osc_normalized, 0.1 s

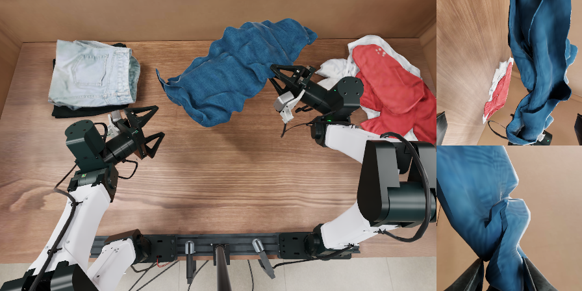R 442 -125 250, 56 83 6, 7 -12 99, 27. L 324 185 197, 68 -67 -29, 38 -2 93, 95. Camera 62 27 790, 31 -1 -95, -2 -100 0

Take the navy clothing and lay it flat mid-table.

[0.000, 0.000, 0.000, 0.000, 0.000, 0.000, 1.00, 0.000, 0.000, 0.000, 0.000, 0.000, 0.000, -1.00]
